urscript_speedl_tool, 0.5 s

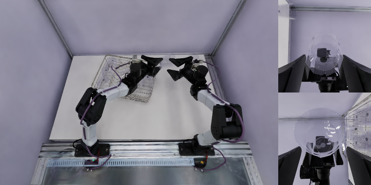R 172 685 589, -57 4 82, 1 100 -5, 89. L 108 684 601, 64 2 77, 1 -100 2, 68. Camera 948, -1 86 51, 100 2 0

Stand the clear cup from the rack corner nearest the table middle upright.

speedl(in_tool([0.002, 0.001, 0.046, 0.00, 0.00, -0.01]), a=5) # right
rq_move(81) # right
speedl(in_tool([-0.001, 0.001, -0.001, 0.00, -0.01, 0.01]), a=5) # left
rq_move(108) # left
